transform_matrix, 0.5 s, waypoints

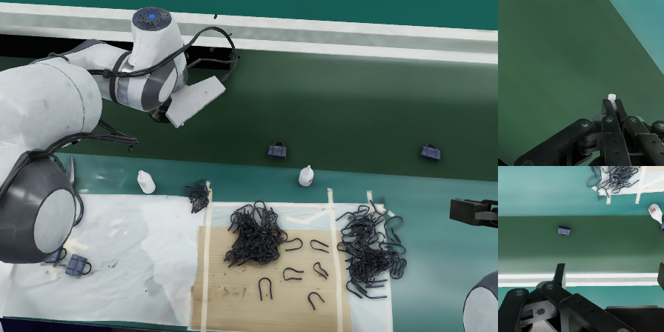R 350 -359 401, 47 0 -88, 0 100 0, 88. L 654 188 83, 2 0 -100, -74 67 -1, 5. Camera 95 -28 1019, 43 3 -90, 8 -100 0
right matrix: -0.882 -0.003 0.470 0.350 -0.005 1.000 -0.002 -0.359 -0.470 -0.004 -0.882 0.401; gripper: 0.088
left matrix: -0.667 -0.745 0.017 0.654 -0.745 0.667 0.002 0.188 -0.013 -0.011 -1.000 0.083; gripper: 0.005

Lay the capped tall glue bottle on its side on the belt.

right matrix: -0.938 0.115 0.327 0.374 0.107 0.993 -0.042 -0.300 -0.329 -0.005 -0.944 0.369
left matrix: -0.917 -0.396 0.055 0.639 -0.395 0.918 0.022 0.212 -0.059 -0.002 -0.998 0.123; gripper: 0.000
